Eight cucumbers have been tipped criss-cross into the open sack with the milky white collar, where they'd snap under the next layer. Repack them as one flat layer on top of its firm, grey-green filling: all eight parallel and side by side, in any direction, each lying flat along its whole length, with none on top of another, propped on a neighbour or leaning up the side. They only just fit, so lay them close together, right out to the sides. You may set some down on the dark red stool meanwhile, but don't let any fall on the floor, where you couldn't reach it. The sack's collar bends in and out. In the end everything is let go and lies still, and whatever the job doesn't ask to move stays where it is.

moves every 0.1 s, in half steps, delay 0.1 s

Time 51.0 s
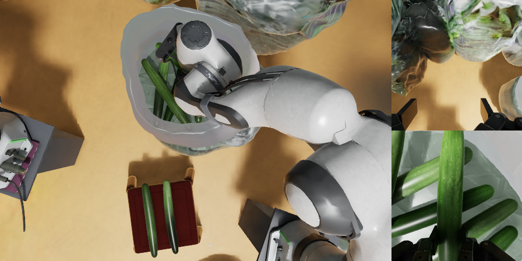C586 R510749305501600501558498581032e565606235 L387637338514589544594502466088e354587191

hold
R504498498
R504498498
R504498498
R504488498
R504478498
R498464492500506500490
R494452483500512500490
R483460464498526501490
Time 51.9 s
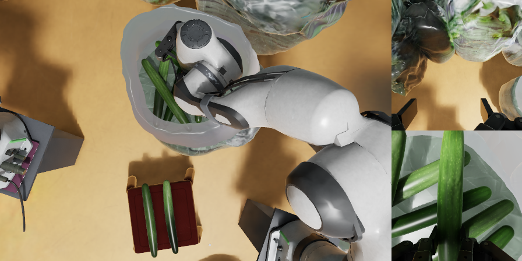C586 R510747306501600503559498581032e565605234 L387637338514589544594502466088e354587191

R472472445498540501490
R469492439498542501490
R471510443499540503490
R483524464501528502490
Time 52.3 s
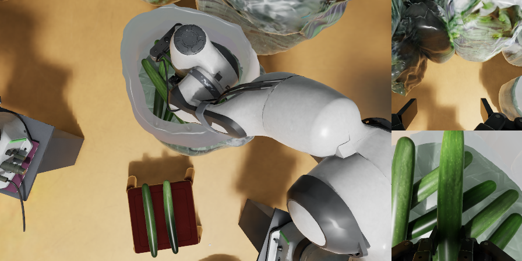C586 R505743300501600502572498570032e564601231 L387637338514589544594502466088e354587191

R495532480501518502490
R504532494501510502490
R504532503499506503490
R500528504
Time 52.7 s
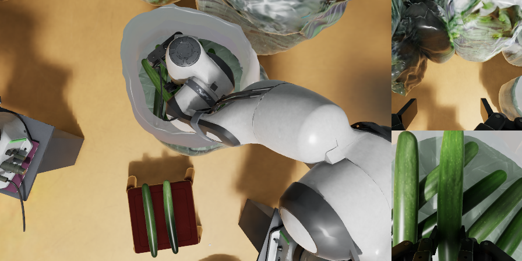C586 R504746296501600503577497563032e561600230 L387637338514589544594502466088e354587191

R496522506
R494516505
R492514506
R493512508
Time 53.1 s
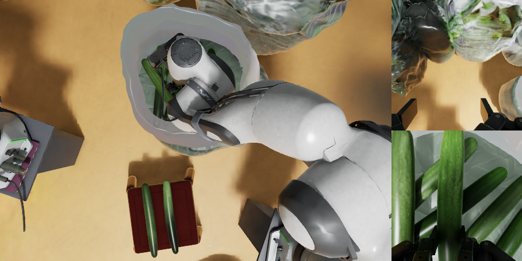C586 R505747296501600502578498563032e561601230 L387637338514589544594502466088e354587191

R493512508
R494512507
R494510507
R496506506
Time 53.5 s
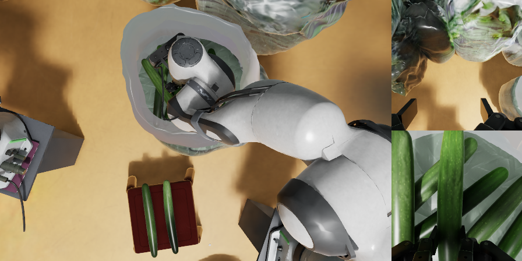C586 R505748296500600502579499562032e561602230 L387637338514589544594502466088e354587191

R497502504
hold
hold
hold
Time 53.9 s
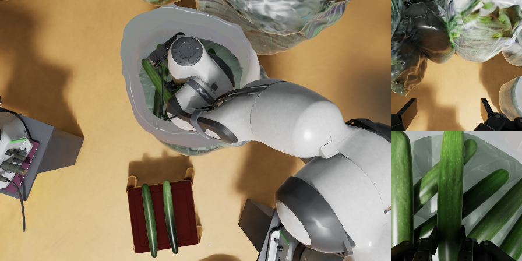C586 R504749297500600502579499562032e560603231 L387637338514589544594502466088e354587191

hold
hold
hold
R502500499500500500520
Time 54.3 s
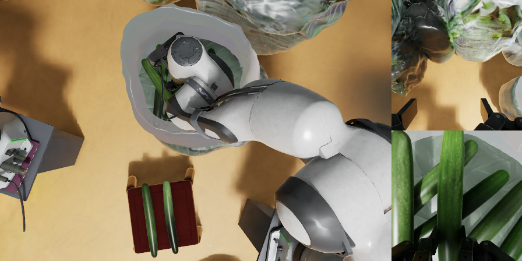C586 R504749297500600502578499562032e560603231 L387637338514589544594502466088e354587191

R502500499500500500520
R502500499500500500520
R501500497500500500513
R503500496500500500505
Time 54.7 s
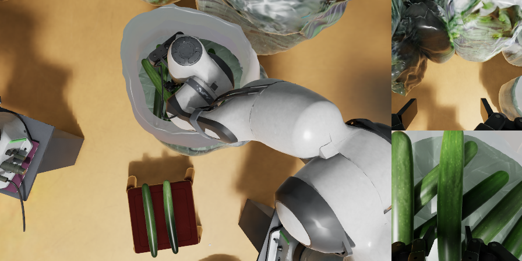C586 R504749297500600502578499562049e560603231 L387637338514589544594502466088e354587191

R503500496
R503500496
R503500496
R503500496
R503500496
R503500496
R503500496
hold
R501488497
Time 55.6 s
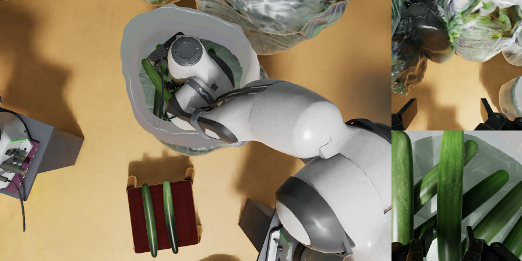C586 R504749297500600502578499562052e560603231 L387637338514589544594502466088e354587191

R501476497
R510458498
R521444493499502498500
R553444486498514490500
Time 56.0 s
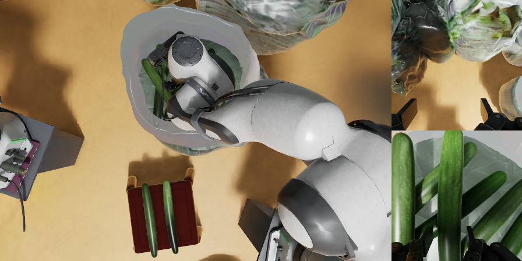C586 R504747297499600503578499562052e561601230 L387637338514589544594502466088e354587191

R586446480494526483500
R602462477493542475495
R600474473492554468495
R587484473495558465500
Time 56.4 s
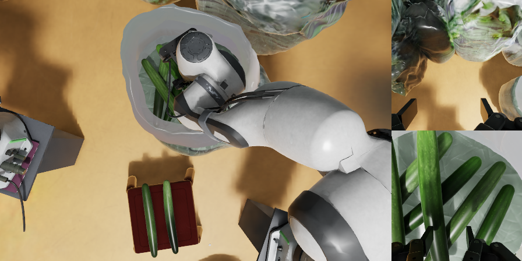C586 R515741297506600502585494553049e563595226 L387637338514589544594502466088e354587191

R574492474496558464500
R560494477498552468500
R550494483500544471500
R536494492501534478500
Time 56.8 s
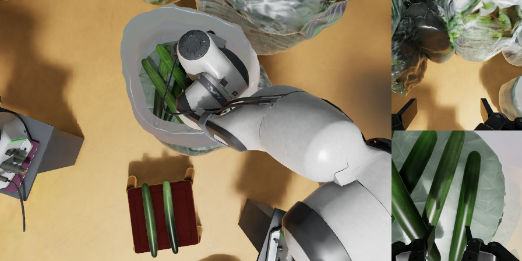C586 R526740293521598497594481530047e560593223 L387637338514589544594502466088e354587191

R526494499501526484500
R516494501501518488500
R510494502500512491500
R505496502498508492500
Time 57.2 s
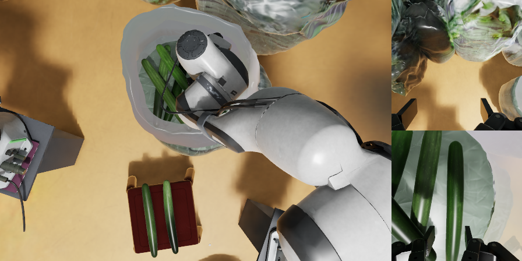C586 R530740292526596495595475519047e559593223 L387637338514589544594502466088e354587191

R503496501498506492500
R501496502499506494500
R501496502499504494500
R500496504499504494500
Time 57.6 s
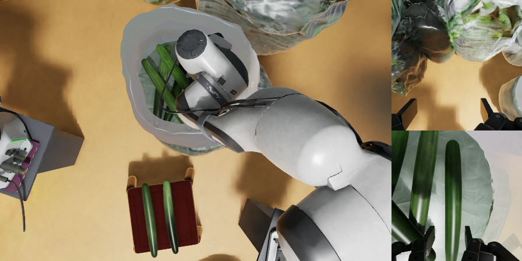C586 R530739292527596494595474518047e558593222 L387637338514589544594502466088e354587191

R500498504
R500502504
R502506504
R504508503
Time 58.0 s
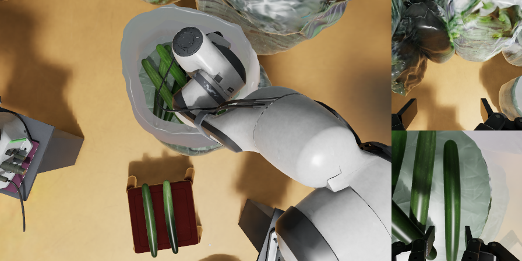C586 R530738292529596493595473516047e558593222 L387637338514589544594502466088e354587191

R504508503
R502506504
R502502504
hold
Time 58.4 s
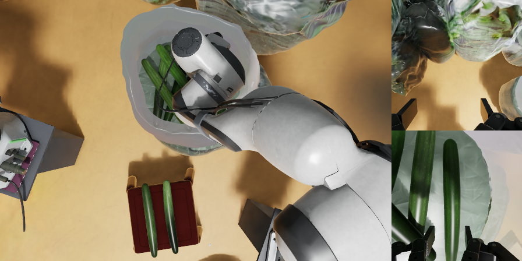C586 R530739292529595493595472517047e558594223 L387637338514589544594502466088e354587191

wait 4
R503510501
R505522502
R510550502
R515574504
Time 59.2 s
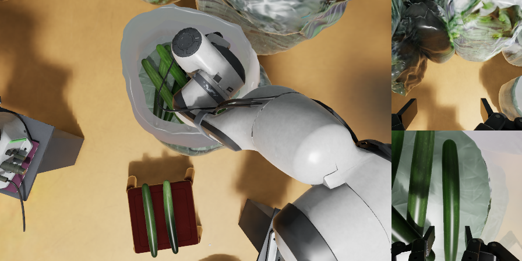C586 R531740292530595493594472517047e557595223 L387637338514589544594502466088e354587191

R513582505
R512580507
R510564507
R505550506
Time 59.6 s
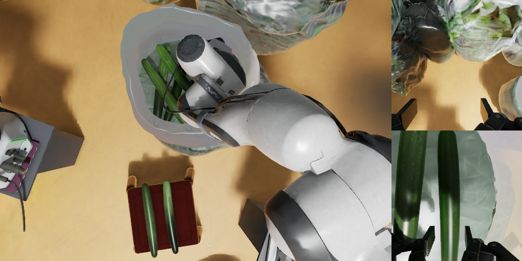C586 R534750291530595493594471517047e556600226 L387637338514589544594502466088e354587191

R503538505
R503530505
R500520504
R498514505
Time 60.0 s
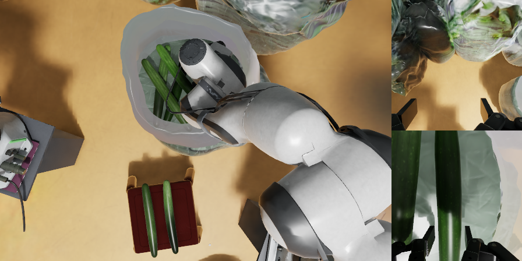C586 R535756291530595493594471517047e556603228 L387637338514589544594502466088e354587191

R496508506
R494506507
R494506507
R496506506
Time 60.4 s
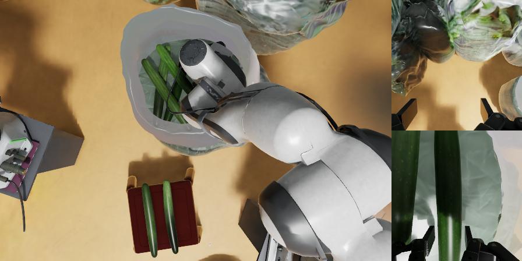C586 R535756291530595493594471517047e555604229 L387637338514589544594502466088e354587191

R497506504502500504460
R499504503501500502460
R500502500501500502460
R499500498501500502465
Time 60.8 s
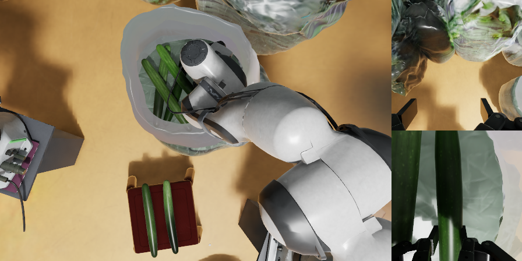C586 R535757292529595494595472517032e556604229 L387637338514589544594502466088e354587191

R496500497501500502468
R496500497501500502468
R496500497501500502468
R496500497
R496500497
R496500497
R496500497
R496500497
R496500497
R496500497
R496500497
R496500497
R496500497
R496500497
R496500497
R496500497
R496500497
R496500497
R496500497
R496500497
R496492497
R496484497
R496474497
R498464496
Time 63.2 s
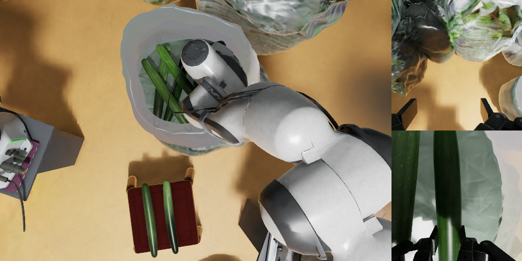C586 R535757292529596494595472516032e556604229 L387637338514589544594502466088e354587191

R512464492499506498490
R526464490498512496490
R538466487497516495490
R546470485497520493490
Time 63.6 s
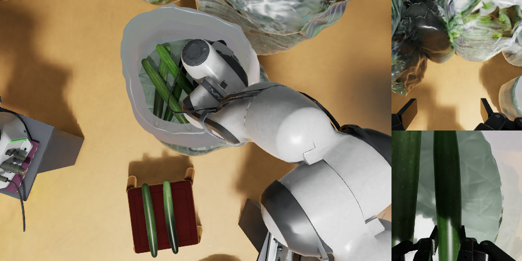C586 R536756293528596495595473513032e556603229 L387637338514589544594502466088e354587191

R550470483497522493490
R549470482495522494490
R540478481495518494490
R529484482494514496490
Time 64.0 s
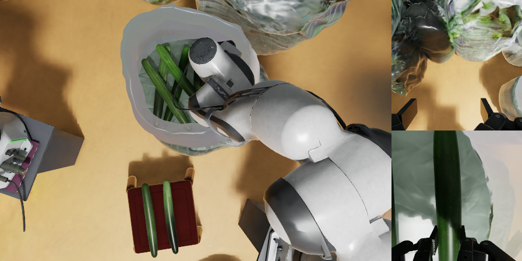C586 R541756293529595493595471506032e558603229 L387637338514589544594502466088e354587191

R518490483494510496490
R512494483494508496490
R508492485495506498490
R507492488495506498490
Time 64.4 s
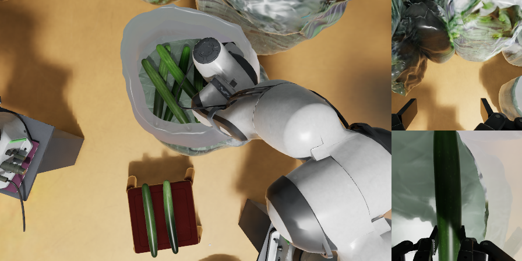C586 R543757292530595492595470503032e558603230 L387637338514589544594502466088e354587191

R506490489495506498490
R506490489495506498490
R506490489495506498490
R506490489495506498490
R505490487495504498490
R504490489
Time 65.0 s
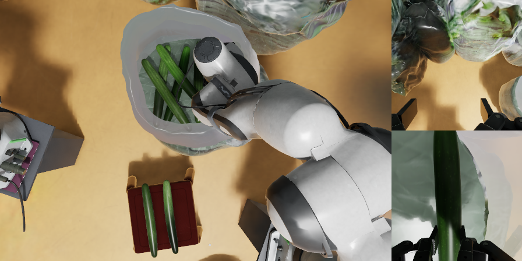C586 R543757292529595491596471500032e558603230 L387637338514589544594502466088e354587191

R505490491
R502490495
R502490499
R500492504
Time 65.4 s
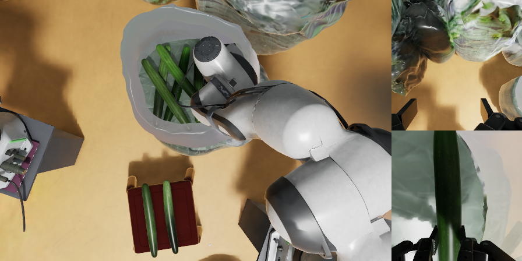C586 R544757290530595489595469500032e558603229 L387637338514589544594502466088e354587191

R500492504
R502496504
hold
hold
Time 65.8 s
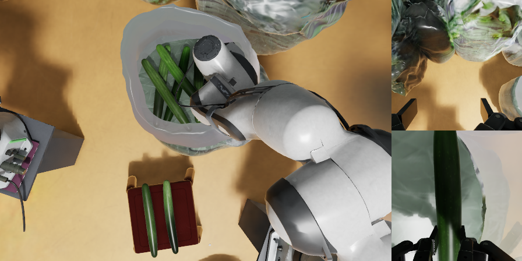C586 R544756291531595489595469501032e558602229 L387637338514589544594502466088e354587191

hold
hold
R499502498500500500516
R499502498500500500516
R499502498500500500516
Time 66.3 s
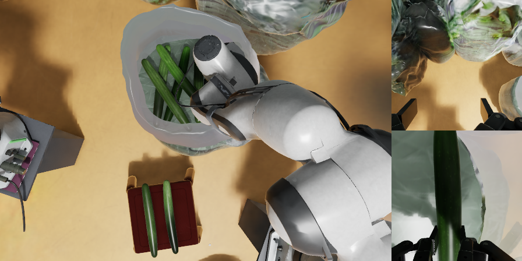C586 R544755291531595489595469501035e558602229 L387637338514589544594502466088e354587191

R499502498500500500510
hold
R499504498
hold
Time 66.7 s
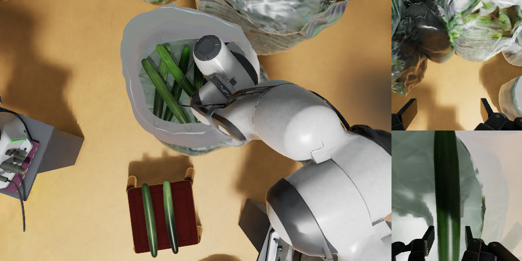C586 R544755291531595489595469501048e558602229 L387637338514589544594502466088e354587191

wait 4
R496492502
R493480503
R480460505
R470440507
R450414510
R433396513
R416392513500494504500
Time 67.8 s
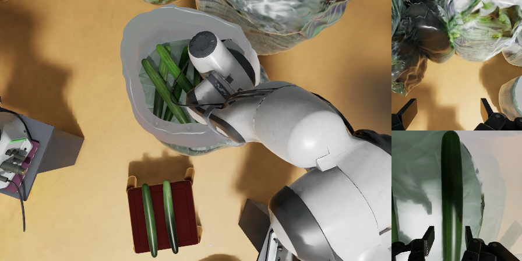C586 R540748291531595489595469502048e558598226 L387637338514589544594502466088e354587191

R405392514500486509500
R406422511500468515500
R411450508499454522500
R419476507500442524510
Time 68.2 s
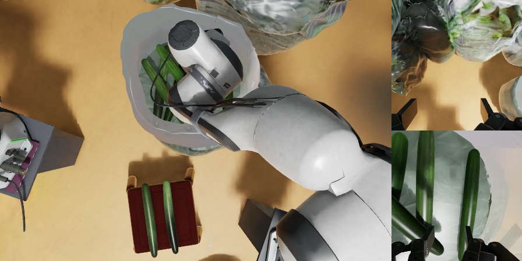C586 R525733293527596492596474511048e558592221 L387637338514589544594502466088e354587191

R424494507502436528510
R431500508506436528508
R436500510508438527500
R450496510510446522500
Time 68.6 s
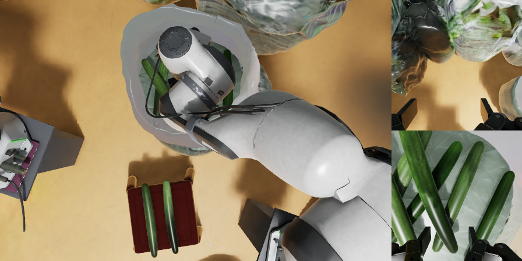C586 R513732292516599498591486540058e559591220 L387637338514589544594502466088e354587191

R457492511510454517500
R472492511510466513500
R481492511509474509500
R492494511508484507500
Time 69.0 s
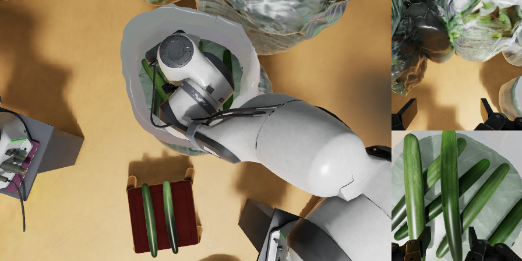C586 R506732292508600503581492558058e560590221 L387637338514589544594502466088e354587191

R497494512507490506500
R501494513506494504500
R501494513508494503500
R501494513507496501500
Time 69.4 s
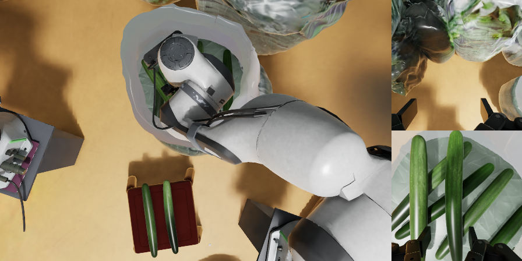C586 R505731292507600504579492561058e560590221 L387637338514589544594502466088e354587191

R501494511505496502500
R502496508
R503496505
hold
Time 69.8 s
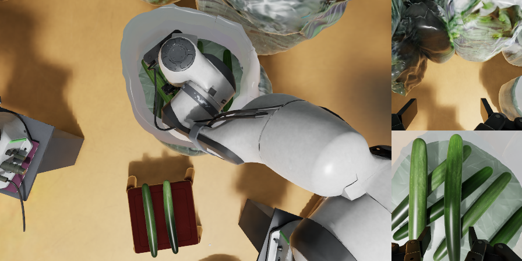C586 R505731293506600506578492562058e561590221 L387637338514589544594502466088e354587191

hold
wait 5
R494514507
R488528512
R483560521
